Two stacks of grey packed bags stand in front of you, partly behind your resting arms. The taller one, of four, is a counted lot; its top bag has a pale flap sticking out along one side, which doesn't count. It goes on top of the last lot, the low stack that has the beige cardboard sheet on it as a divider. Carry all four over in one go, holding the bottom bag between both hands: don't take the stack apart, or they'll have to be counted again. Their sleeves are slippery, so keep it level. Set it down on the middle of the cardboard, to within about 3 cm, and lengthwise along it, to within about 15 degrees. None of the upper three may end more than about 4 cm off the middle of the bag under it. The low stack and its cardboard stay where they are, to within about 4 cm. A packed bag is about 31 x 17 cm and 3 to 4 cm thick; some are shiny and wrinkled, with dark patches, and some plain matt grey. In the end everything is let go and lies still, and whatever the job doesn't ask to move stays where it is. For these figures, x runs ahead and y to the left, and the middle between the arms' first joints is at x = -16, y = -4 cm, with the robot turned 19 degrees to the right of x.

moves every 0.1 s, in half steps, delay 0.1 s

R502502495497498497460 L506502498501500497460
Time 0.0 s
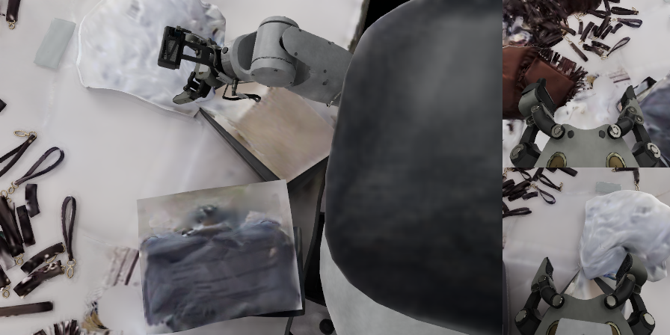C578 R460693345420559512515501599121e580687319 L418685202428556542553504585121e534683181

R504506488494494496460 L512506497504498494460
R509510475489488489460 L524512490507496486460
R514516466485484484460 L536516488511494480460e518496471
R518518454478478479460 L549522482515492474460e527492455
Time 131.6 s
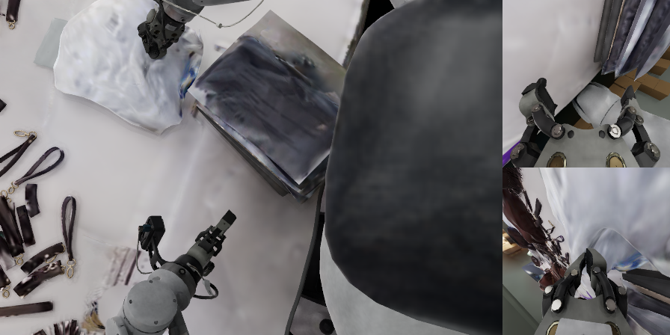C578 R442706364441579484577561518000e555642373 L483706262538576553545435561120e490650155

R522502521501494497500
R512502514
R510502513
R509502511501496502500
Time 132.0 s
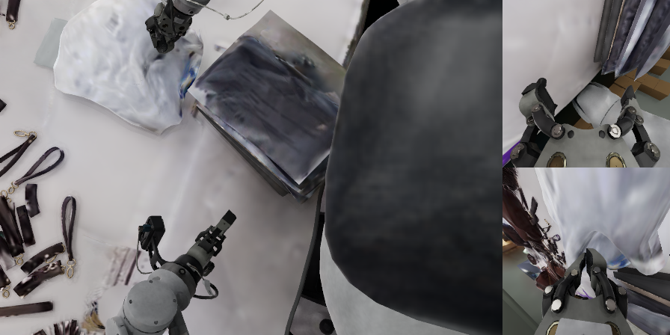C578 R445707367442580482577560521000e557640375 L483706262538576553545435561120e490650155

R512504513
R512504513
R512502513500498500500
R507502508
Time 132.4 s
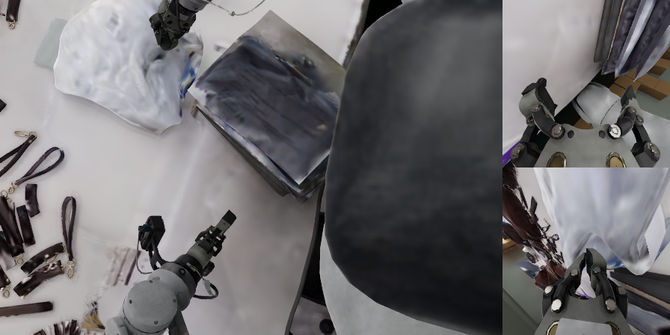C578 R447707369442579481576561522000e559639375 L483706262538576553545435561120e490650155

R506504509500498500500
R505502507
R504502505
R502502504e497490503
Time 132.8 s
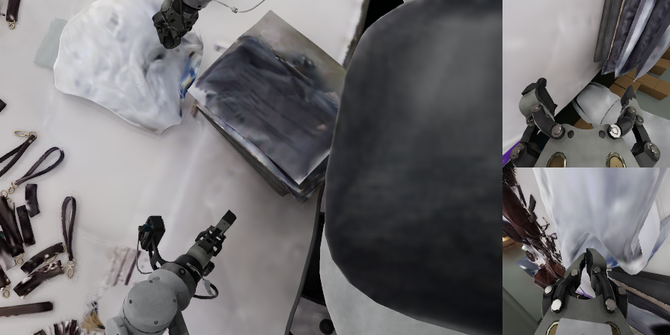C578 R449708370442579480576561523000e560639376 L483706262538576553545435561120e490650155

Re496490502
hold
R500500500
R500500500
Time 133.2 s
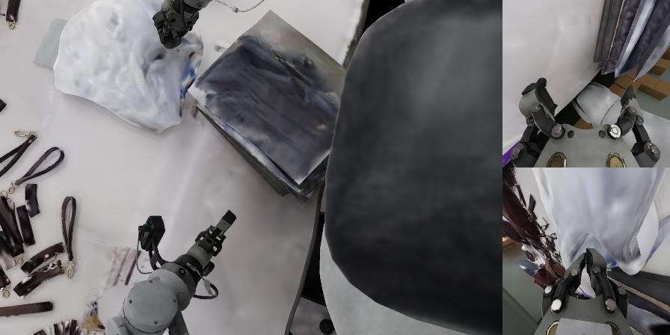C578 R449708370442579480576561523000e560638376 L483706262538576553545435561120e490650155

hold
hold
hold
hold
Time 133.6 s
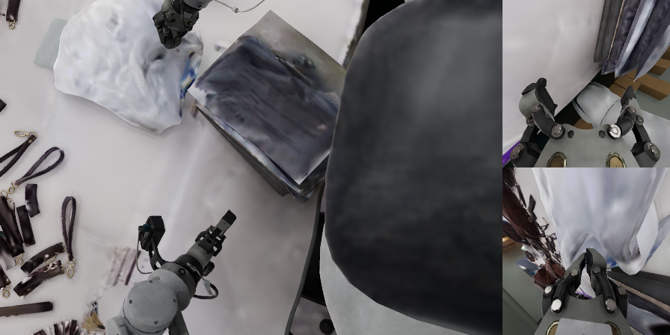C578 R449708370442579480576561523000e560638376 L483706262538576553545435561120e490650155

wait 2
R497490499
R497480497
R491464495500502500500
R488452492501504502500
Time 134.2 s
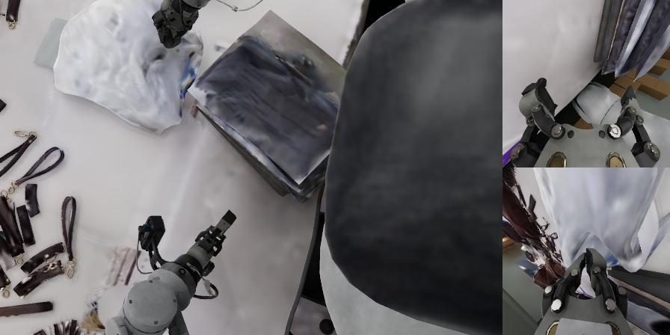C578 R449706369443580480576560523000e559637376 L483706262538576553545435561120e490650155

R471454477501508502500
R460466465500510500500
R448480446499508498500
R443490439498508496500
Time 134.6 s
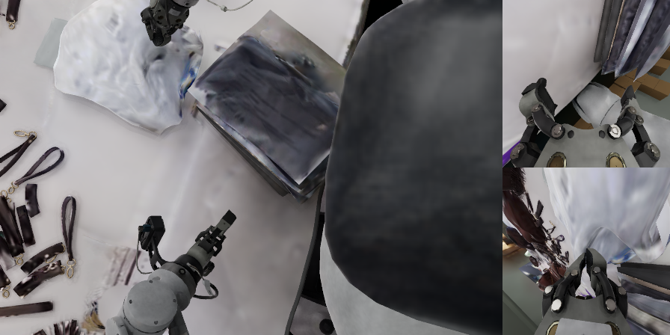C578 R444700366443581485578559518000e556637375 L483706262538576553545435561120e490650155

R442496437498510496500
R440496438499510498500
R441498435499510498500e436504470
R444500436498510496500e433498467
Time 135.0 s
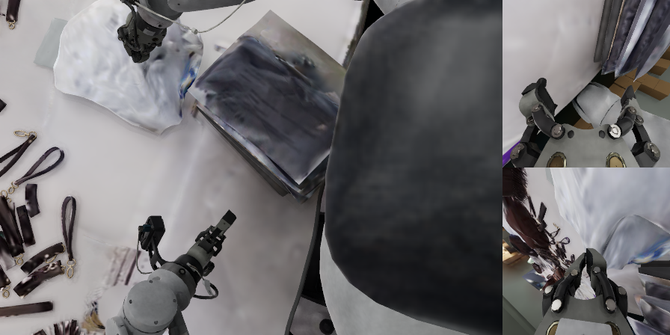C578 R434699357444582490581557513000e546642371 L483706262538576553545435561120e490650155

R444500443502510495500
R450502447500508496500
R465502456
R473510470499504498500e466486481
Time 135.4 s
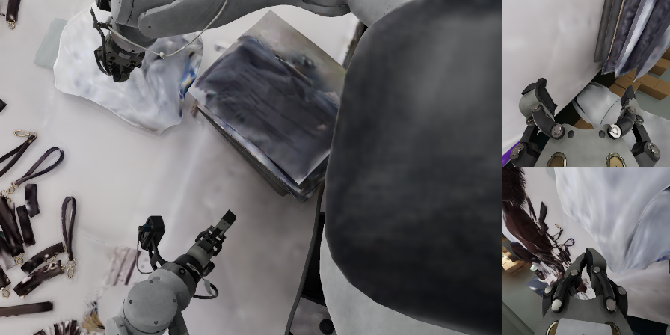C578 R424700346446584495584554506000e533642363 L483706262538576553545435561120e490650155

R478516479500504496500e467478483
R482514482
R483510485501502497500
R488512486
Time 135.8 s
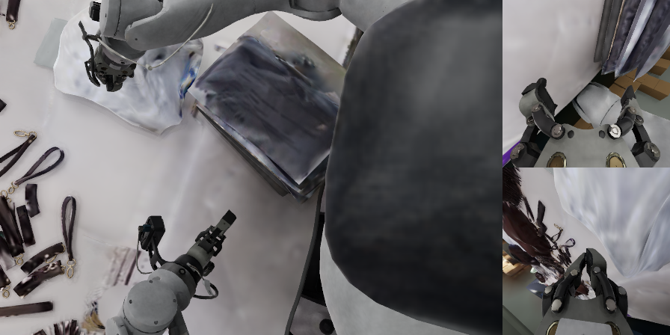C578 R420703343448586496585552504000e528640360 L483706262538576553545435561120e490650155

R490512485e482480492
R490512487499500498500e481474495
R491508493
R489506489
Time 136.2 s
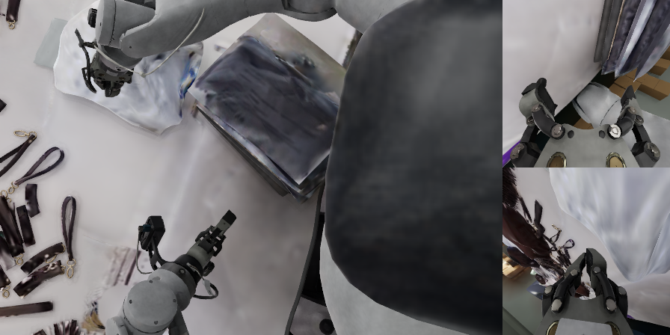C578 R418706341449586497586551503000e525638358 L483706262538576553545435561120e490650155

R492508486499500498500
R494506490e486482493
R497502493e490482497
R497496499
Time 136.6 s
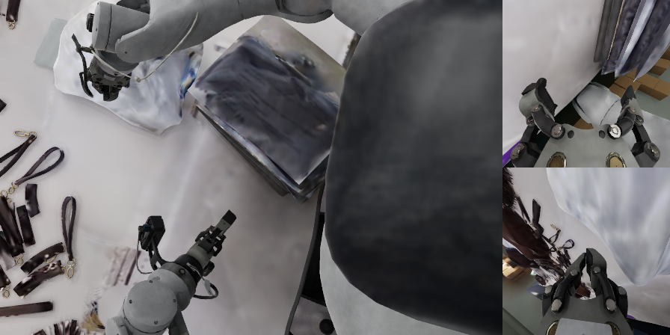C578 R417707339450587497587550502000e523637357 L483706262538576553545435561120e490650155

R498498496
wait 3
R499504498
R499512498
R502516499
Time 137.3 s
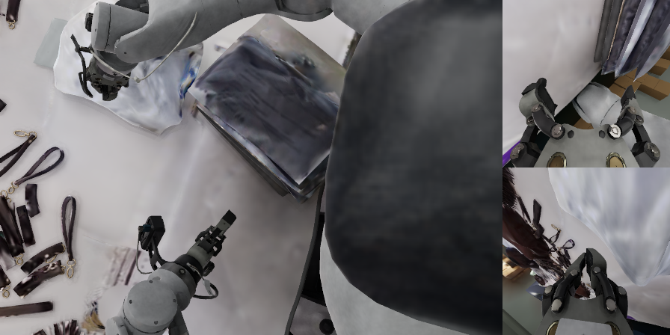C578 R417707339450587497587550503000e522636357 L483706262538576553545435561120e490650155

R502518499
R500516500e493488499
R502518499e492484497
R502514504
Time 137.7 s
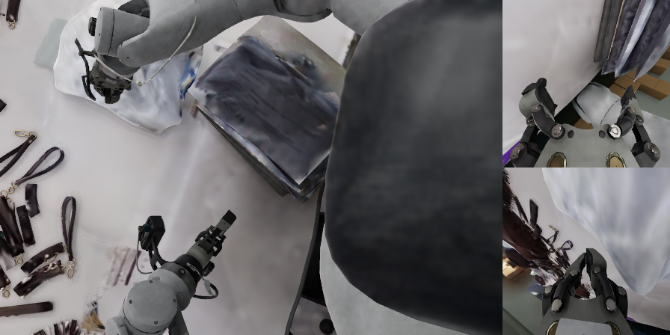C578 R417711339450587496587550502000e522636356 L483706262538576553545435561120e490650155

R501512502
R501514502
R503516501
R505516502
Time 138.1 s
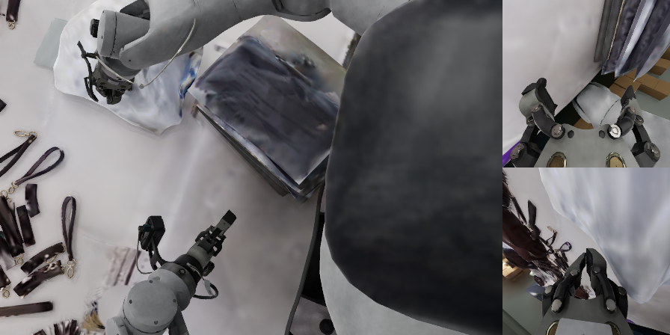C578 R417713340450587497587550503000e521635356 L483706262538576553545435561120e490650155

R504514500
R507510506e499488503
R510508509e501486508
R512504514
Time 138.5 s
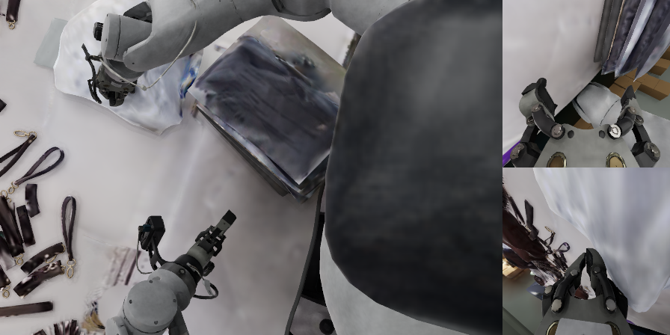C578 R418715339450586496586550503000e522635356 L483706262538576553545435561120e490650155

R513504516
R515502516
R516502517
R514502518
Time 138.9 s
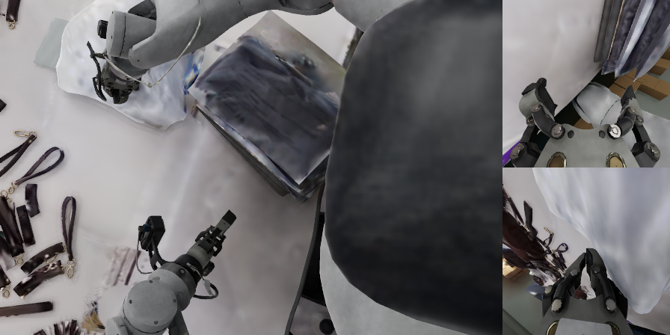C578 R420716341450587496586550503000e523634358 L483706262538576553545435561120e490650155

R514502518
R513502516
R513502516e506486510
R514502518e506484510
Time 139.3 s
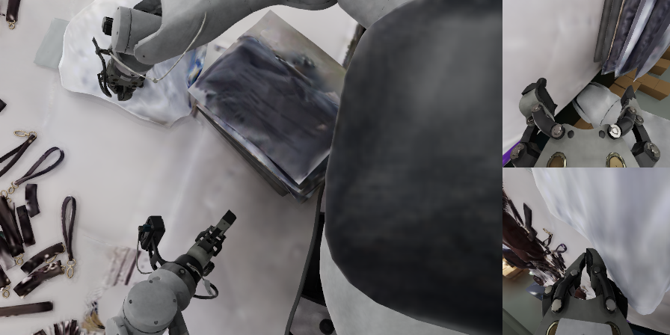C578 R423716343450586496586550503000e525633360 L483706262538576553545435561120e490650155

R516500517
R515500516
R515502516
R513502516
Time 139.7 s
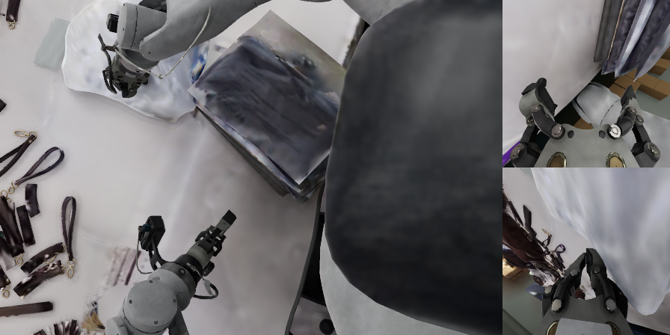C578 R425716345450587496587550503000e527631362 L483706262538576553545435561120e490650155

R513502516
R513502516
R513502516
R515502516
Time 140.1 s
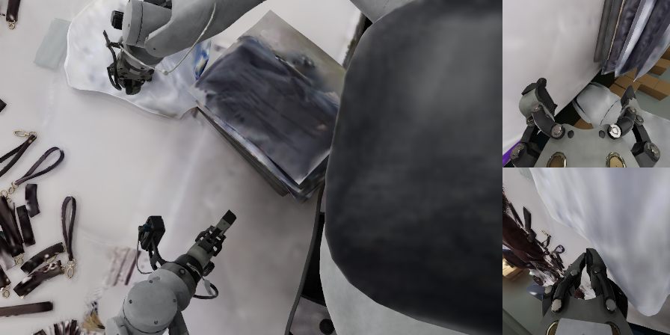C578 R427716347450587496586550503000e529631364 L483706262538576553545435561120e490650155

R515502516
R515502516
R510500513
R506500509
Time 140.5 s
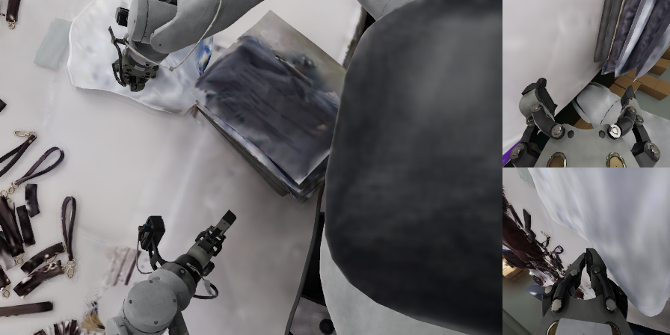C578 R429716349450587496587550503000e531631366 L483706262538576553545435561120e490650155

R502502506
R502502504
R502500504
R502500504
R502502504
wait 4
R493500499
R486498497
R474498489
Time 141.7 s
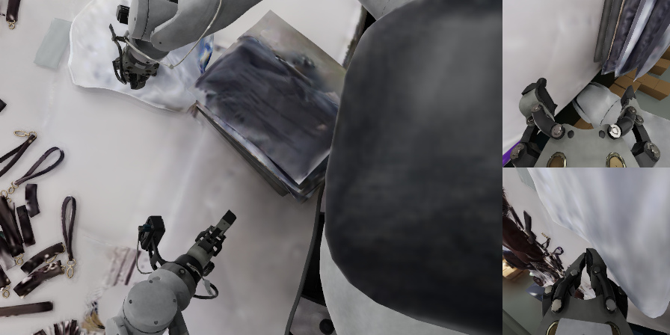C578 R429716350450587497587550502000e530631365 L483706262538576553545435561120e490650155

R463496483
R458494491
R457494505
R459496525500500504500
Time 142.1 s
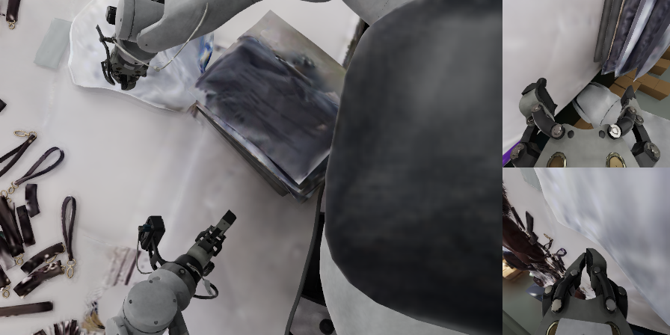C578 R423716350451587497587550502000e525631361 L483706262538576553545435561120e490650155

R460498535
R465502542500500504500
R465502542
R467502541500500504500
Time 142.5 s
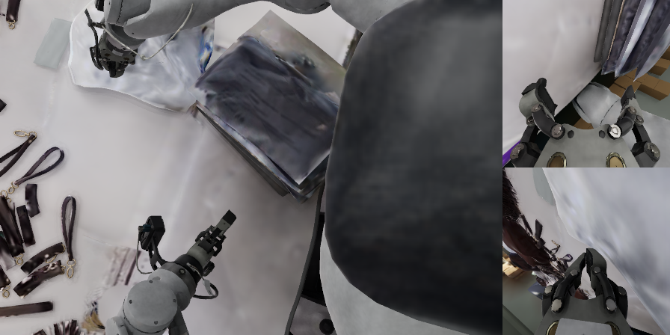C578 R416716358448586496586552502000e520632356 L483706262538576553545435561120e490650155

R467502541500500506500
R486502525
R506502510
R515500500
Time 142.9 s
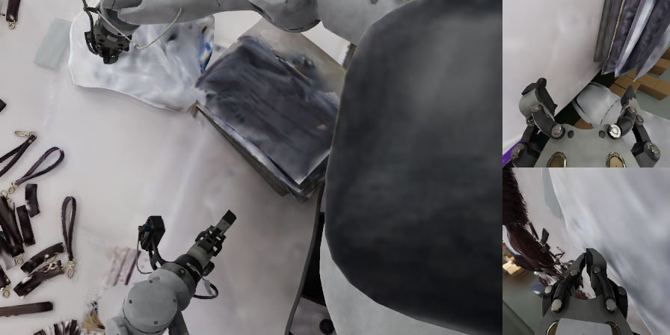C578 R413717366446584497584554502000e516634350 L483706262538576553545435561120e490650155

R519496503
R518494497
R518494497
R519496499
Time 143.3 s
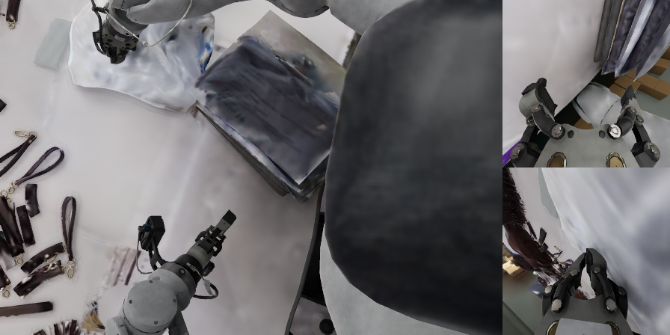C578 R416717366446584497584554503000e520633356 L483706262538576553545435561120e490650155

R517498500
R512498497
R510498498
R512498497
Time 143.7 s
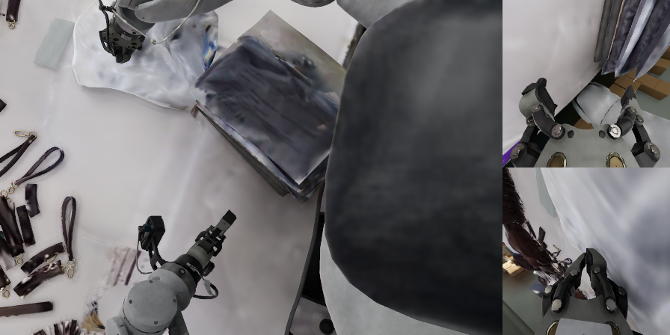C578 R420717367446584497584554503000e524632360 L483706262538576553545435561120e490650155

R514500498
R512500497
R512500497
R507500497
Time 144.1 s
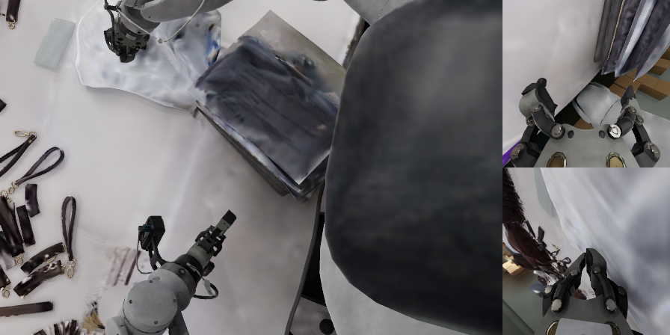C578 R422716367446584497584554503000e526631362 L483706262538576553545435561120e490650155

hold
hold
hold
R496490495
R493480494499500503500
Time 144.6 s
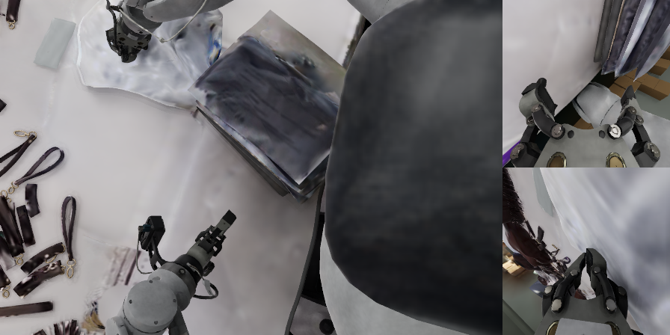C578 R423716367446584496584554502000e527631363 L483706262538576553545435561120e490650155

R488460492500500506500
R486448493499500509500
R495436493498498512500
R506430498499498513500
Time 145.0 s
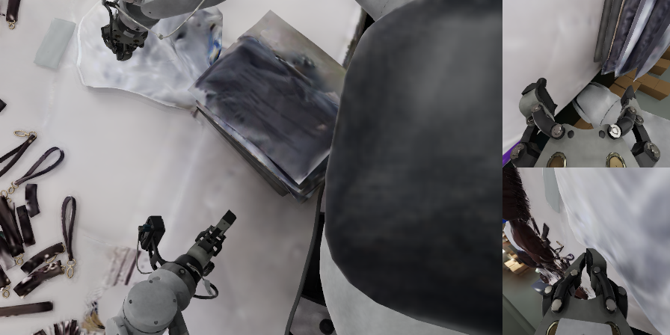C578 R422710365443582496582557503000e530628366 L483706262538576553545435561120e490650155

R521418504500498515500
R533410506499498518500
R541406509498498520500e589488544
R544408512498498520500e591492539
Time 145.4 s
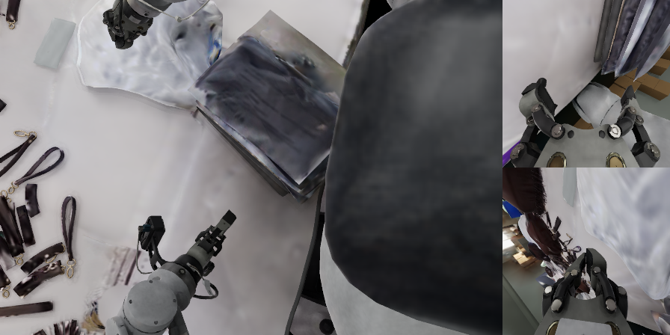C578 R427695365435576494576565504000e542623373 L483706262538576553545435561120e490650155

R558420520499498518540
R571430525500496515540
R572448529500494511540
R569464532499494507540
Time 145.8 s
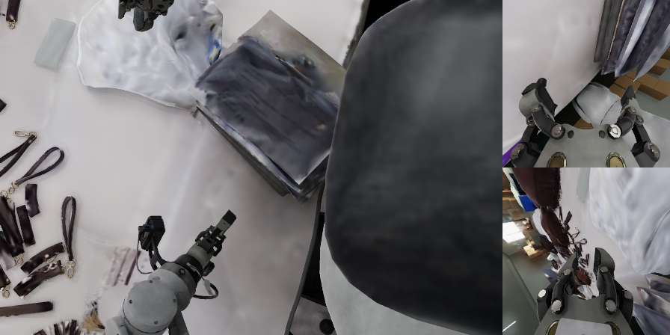C578 R438681368428569492568573505035e560621379 L483706262538576553545435561120e490650155

R564474530498496505540
R565478532500496504540
R566480529500494504540
R566480529500496504536
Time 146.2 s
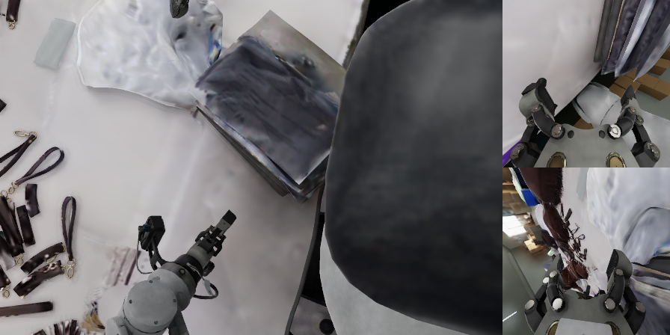C578 R450676373426566488566575508084e573620380 L483706262538576553545435561120e490650155

R567480531500496504522
R566478529500494504509
R565478532500496504500
R565478532500496504500
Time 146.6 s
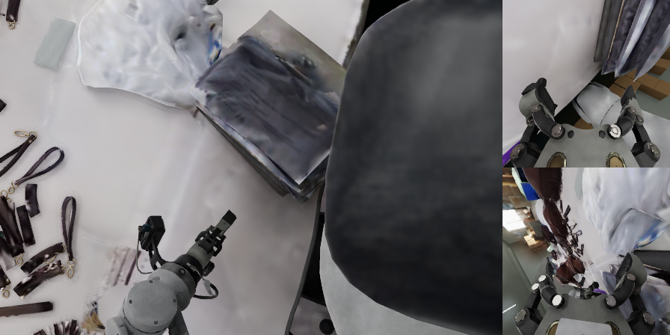C578 R465673379425565484564576510120e588619378 L483706262538576553545435561120e490650155

R566478529500496504500
R560478530500496506500
R538484519
R530488516e524486490
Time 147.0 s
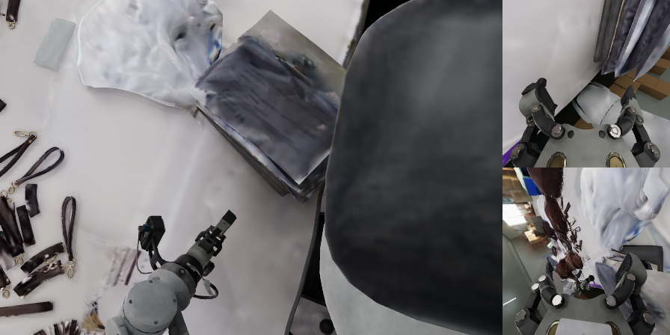C578 R477670384424563482561578512120e599619375 L483706262538576553545435561120e490650155

R528488510499496503500e522486491
R531494513
R528494515
R520492511501498502500
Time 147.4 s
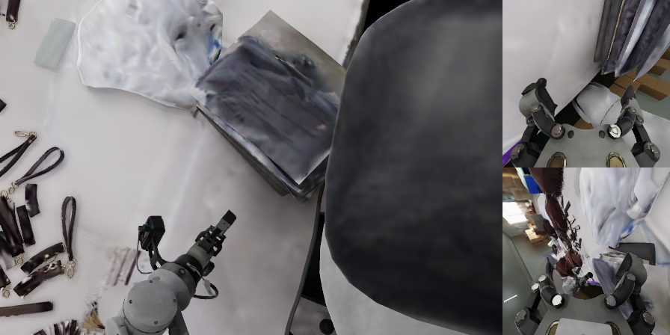C578 R483668386424562480560579513120e603617373 L483706262538576553545435561120e490650155

R514492507
R509496505
R509494505
R510494504
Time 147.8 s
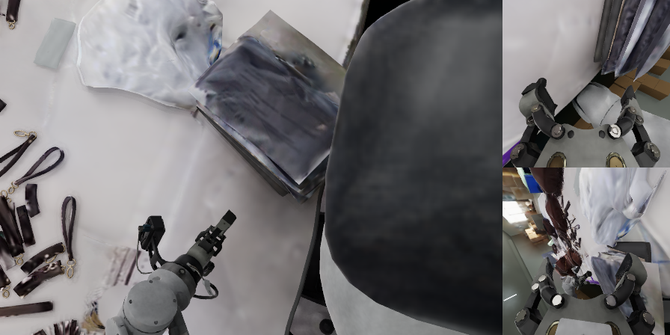C578 R486667388424561480560579513120e605617372 L483706262538576553545435561120e490650155

R511494506499498503500
R510494504
R507498506
hold
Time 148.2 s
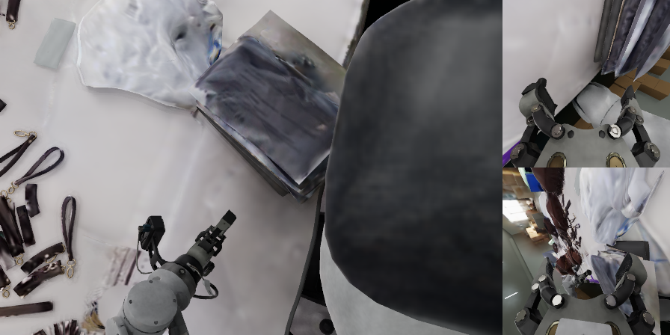C578 R488667388423561479559580513120e607617371 L483706262538576553545435561120e490650155

hold
hold
hold
hold
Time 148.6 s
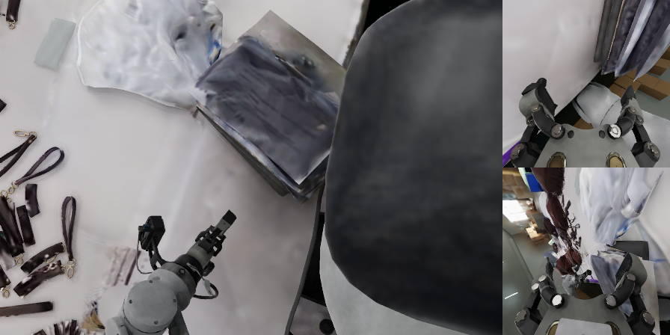C578 R488667389423560479559580513120e607617371 L483706262538576553545435561120e490650155

hold
hold
hold
hold
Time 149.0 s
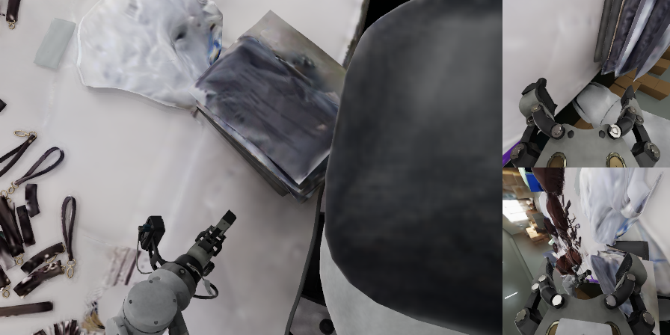C578 R488667389423560479559580513120e607617371 L483706262538576553545435561120e490650155

hold
hold
hold
hold
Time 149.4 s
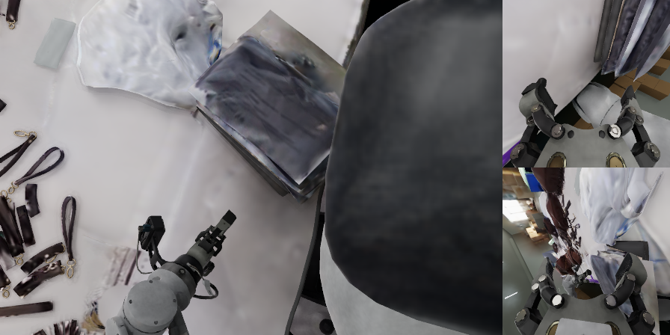C578 R488667389423560479559580513120e607617371 L483706262538576553545435561120e490650155

done
